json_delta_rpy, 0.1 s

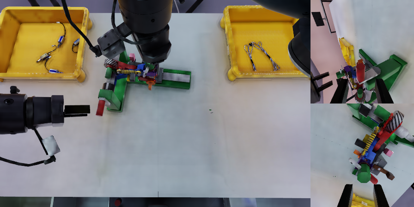R 385 18 233, 0 -1 -100, 91 40 0, 29. L 252 188 166, 17 -86 -48, 6 49 -87, 39. Camera 143 3 602, 29 0 -96, 1 -100 0

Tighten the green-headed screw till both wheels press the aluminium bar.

{"right": {"position": {"x": 0.4, "y": -0.1, "z": -2.4}, "grip": 0.89}}
